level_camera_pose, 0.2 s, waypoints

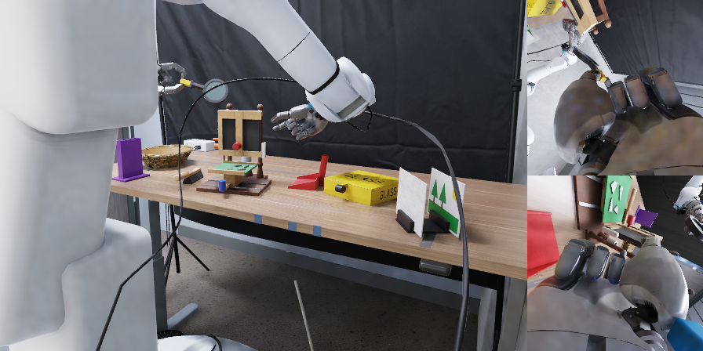R 37 137 1255, -94 32 -8, -13 -58 -80, 42, tips -49 -140 237, -46 -189 236, -20 -146 137, 1 -147 132, 19 -153 122. L -247 6 1258, 95 28 9, 22 -88 41, 12, tips -30 159 229, -31 179 230, -8 146 136, 12 148 131, 31 154 121. Camera 336, 0 23 97, 100 -1 0
R509534564406532492487442420042t500500500i500500500m500500500r500500500l500500500 L438502564595528509522412541012t500500500i500500500m500500500r500500500l500500500

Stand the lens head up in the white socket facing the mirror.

R507519564403525492494448415045i500501500 L444501564596527510521412542000
